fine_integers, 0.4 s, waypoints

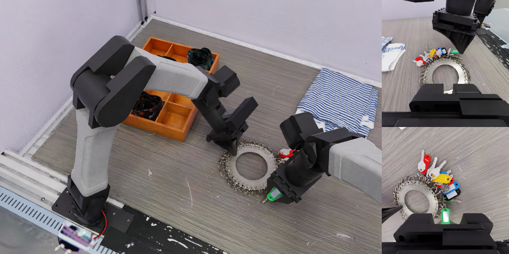R 203 -84 46, 13 8 -99, -46 -88 -13, 18. L 293 44 22, -20 -75 -63, -97 24 2, 0. Camera -126 -3 719, 53 22 -82, 40 -92 1
20311,-8395,4612,-29361,7269,-1670,1799,29341,4439,2250,14473,-18413,6737,0

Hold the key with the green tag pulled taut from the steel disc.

21113,-6734,6412,-28679,7070,-374,0,29696,6123,-150,15131,-18703,6201,0
